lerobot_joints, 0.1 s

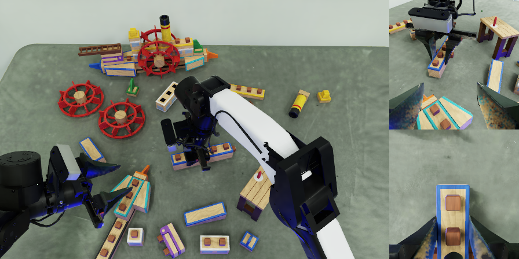R joints 34 141 130 -72 -14 -71, 402 8 36, -8 25 -97, 96 26 -1, 31. L joints -8 63 31 -2 44 26, 281 141 151, 48 -77 -42, -84 -54 2, 56. Camera 5 -8 708, 58 0 -81, 1 -100 0
{"right_j1.pos": 34.2, "right_j2.pos": 141.3, "right_j3.pos": 129.6, "right_j4.pos": -71.7, "right_j5.pos": -14.1, "right_j6.pos": -71.0, "right_grip.pos": 36, "left_j1.pos": -8.1, "left_j2.pos": 62.8, "left_j3.pos": 30.5, "left_j4.pos": -2.4, "left_j5.pos": 43.8, "left_j6.pos": 26.0, "left_grip.pos": 64}

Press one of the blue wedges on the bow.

{"right_j1.pos": 33.7, "right_j2.pos": 137.5, "right_j3.pos": 132.2, "right_j4.pos": -77.5, "right_j5.pos": -14.2, "right_j6.pos": -71.5, "right_grip.pos": 0, "left_j1.pos": -14.0, "left_j2.pos": 68.6, "left_j3.pos": 39.4, "left_j4.pos": -11.6, "left_j5.pos": 37.8, "left_j6.pos": 26.4, "left_grip.pos": 65}
